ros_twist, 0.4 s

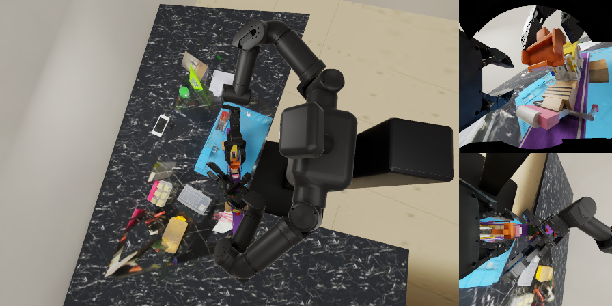R 255 45 144, -21 76 -61, 96 27 0, 52. L 380 91 107, 79 -48 -39, -8 55 -83, 64. Camera 245 211 1259, 4 -19 -98, -98 -21 0

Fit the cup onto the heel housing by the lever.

right_twist: {linear: {x: 0.000, y: -0.005, z: -0.005}, angular: {x: 0.05, y: 0.01, z: 0.00}}
right_gripper: {position: 0.045}
left_twist: {linear: {x: 0.000, y: 0.001, z: 0.000}, angular: {x: 0.00, y: 0.00, z: 0.00}}
left_gripper: {position: 0.065}
